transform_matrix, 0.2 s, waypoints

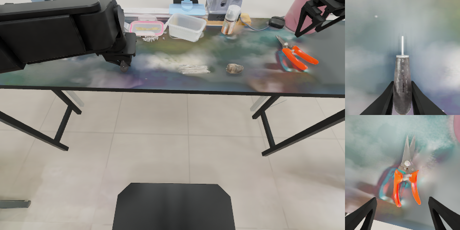R 675 -389 90, 8 3 -100, 36 -93 0, 77. L 599 174 18, 26 2 -97, 2 -100 -1, 25. Base. Camera 219 24 363, 49 -1 -87, 1 -100 2
right matrix: 0.929 0.362 0.078 0.675 0.361 -0.932 0.032 -0.389 0.084 -0.002 -0.996 0.090; gripper: 0.077
left matrix: 0.966 0.019 0.259 0.599 0.015 -1.000 0.017 0.174 0.259 -0.013 -0.966 0.018; gripper: 0.025
base: 0.000 0.000 0.000

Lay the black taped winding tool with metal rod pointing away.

right matrix: 0.929 0.362 0.078 0.675 0.361 -0.932 0.032 -0.389 0.084 -0.001 -0.996 0.090; gripper: 0.078
left matrix: 0.966 0.016 0.260 0.599 0.013 -1.000 0.015 0.173 0.260 -0.011 -0.966 0.018; gripper: 0.000
